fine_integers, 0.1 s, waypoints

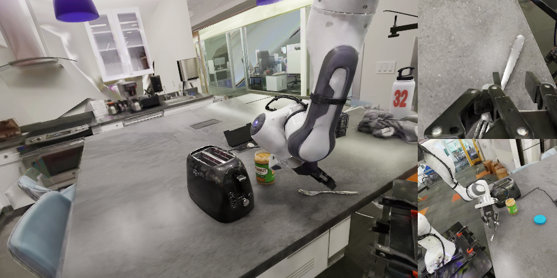R 361 -109 50, -43 -51 -74, -77 64 1, 35. Camera 238 582 502, 62 -70 -36, -78 -61 -15
36090,-10882,5004,10451,-22128,3867,3538

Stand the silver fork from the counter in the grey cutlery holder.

36126,-10775,4924,10419,-22214,3994,3506
